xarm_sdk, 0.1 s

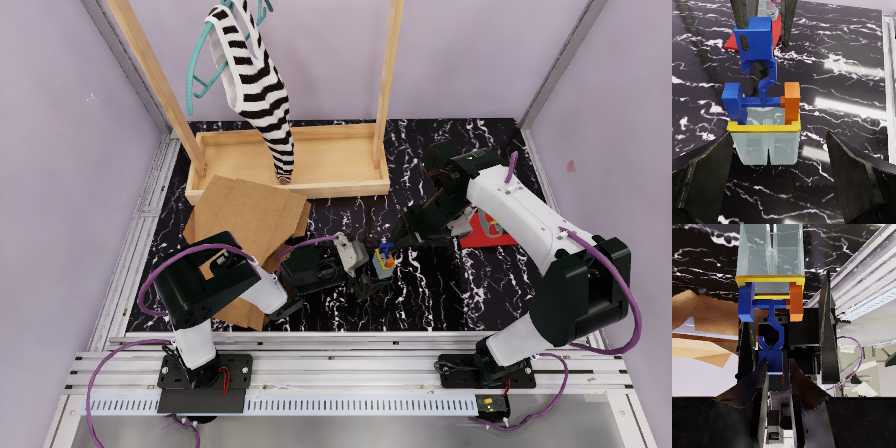R 232 -102 178, -12 43 -89, -96 -29 -1, 17. L 215 -79 100, 29 -96 -5, -96 -29 -1, 77. Camera -118 7 853, 51 2 -86, 0 -100 -2
right.set_servo_cartesian([231.6, -102.3, 178.2, -179.7, 26.7, -73.2])
right.set_gripper_position(164)
left.set_servo_cartesian([214.9, -79.4, 99.8, -167.3, -86.9, -85.8])
left.set_gripper_position(746)

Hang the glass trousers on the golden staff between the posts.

right.set_servo_cartesian([229.5, -101.4, 181.1, -180.3, 27.3, -73.2])
right.set_gripper_position(0)
left.set_servo_cartesian([210.2, -56.1, 85.5, -183.6, -83.5, -69.0])
left.set_gripper_position(755)
